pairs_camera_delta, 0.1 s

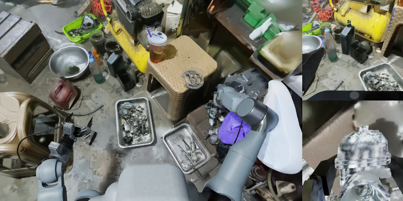R 401 61 1366, 0 31 95, 100 7 -2, 62. L -341 73 1020, 22 -73 65, 97 21 -9, 101. Camera 1474, 1 -43 -90

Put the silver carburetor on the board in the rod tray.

R: position x=-8 y=+3 z=-1 rotation rx=+0.1 ry=-0.5 rz=-0.9 grip=-42
